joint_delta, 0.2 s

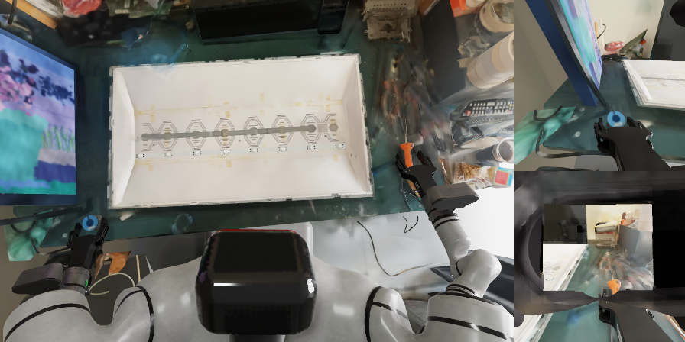R joints -26 109 -73 -68 -70 -46 78, 288 -433 28, 84 8 -53, 10 -100 0, 53. L joints 55 -114 71 71 60 53 -76, 93 474 30, 77 17 -62, 21 -98 -1, 66. Camera 149 0 850, 12 1 -99, 0 -100 -1

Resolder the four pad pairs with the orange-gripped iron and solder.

R511502499510498505496499 L495507519498485484507500
